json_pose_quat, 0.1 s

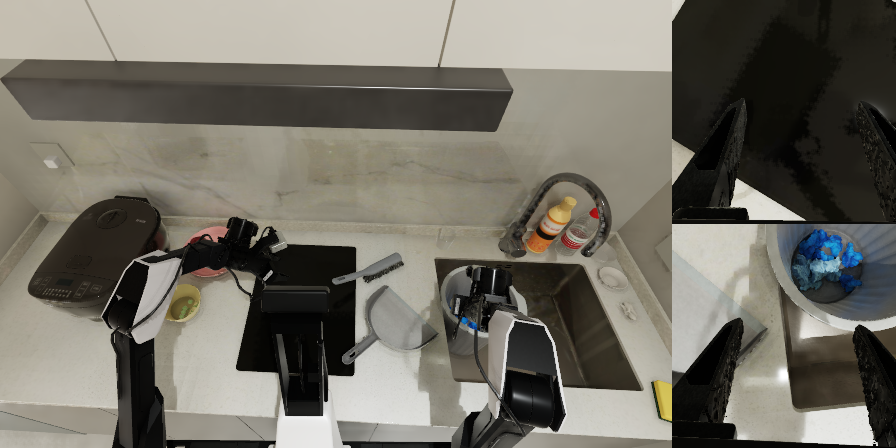R 315 -394 170, 51 -10 -85, -21 -98 -1, 64. L 423 94 177, 30 -57 -77, -87 -48 1, 64. Camera -80 -65 989, 63 1 -77, 1 -100 0
{"right": {"position": [0.315, -0.394, 0.170], "rotation": [0.025, 0.957, -0.103, 0.268], "gripper": 0.064}, "left": {"position": [0.423, 0.094, 0.177], "rotation": [0.179, 0.811, -0.475, 0.292], "gripper": 0.064}}

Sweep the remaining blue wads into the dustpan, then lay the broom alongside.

{"right": {"position": [0.316, -0.397, 0.170], "rotation": [0.025, 0.957, -0.102, 0.270], "gripper": 0.065}, "left": {"position": [0.425, 0.095, 0.179], "rotation": [0.175, 0.811, -0.476, 0.292], "gripper": 0.065}}
